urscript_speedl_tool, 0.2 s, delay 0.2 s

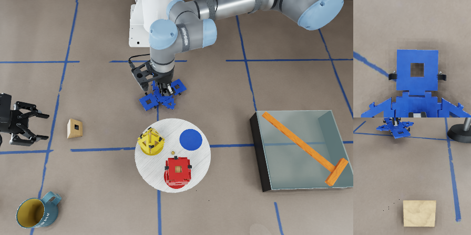R -414 754 295, 67 73 13, 19 0 -98, 78. L -17 768 457, 0 100 0, -54 0 84, 13. Camera 819, 4 91 41, 100 -5 0

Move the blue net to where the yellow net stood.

speedl(in_tool([0.008, -0.001, 0.108, 0.00, 0.00, 0.00]), a=5) # right
rq_move(29) # right
speedl(in_tool([0.001, 0.002, -0.111, 0.00, 0.00, 0.00]), a=5) # left
rq_move(109) # left
